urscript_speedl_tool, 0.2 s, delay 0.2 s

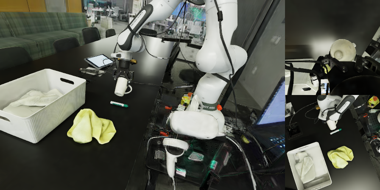R -74 462 842, -1 95 -30, 96 -7 -27, 79. Camera 575, 8 53 85, 99 -14 0

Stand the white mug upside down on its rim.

speedl(in_tool([0.129, 0.061, 0.002, 0.18, -0.58, 0.36]), a=5)
rq_move(143)
